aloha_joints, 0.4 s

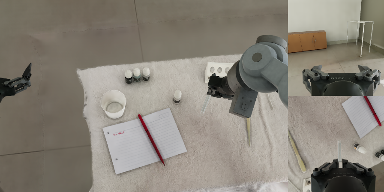R joints -140 -15 84 109 -32 30 -42, 443 -326 68, 27 20 -94, 27 93 27, 11. L joints 85 -77 -33 -116 -11 25 5, 538 212 96, 95 -16 -27, -17 -99 -2, 102. Camera 12 -143 957, 43 0 -90, -1 -100 0
[1.488, -1.338, -0.574, -2.025, -0.184, 0.436, 0.083, 1.00, -2.449, -0.269, 1.460, 1.905, -0.557, 0.521, -0.724, 0.11]

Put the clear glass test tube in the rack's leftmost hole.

[1.488, -1.338, -0.574, -2.025, -0.184, 0.436, 0.083, 1.00, -2.498, -0.063, 1.438, 2.021, -1.166, 0.364, -0.308, 0.00]
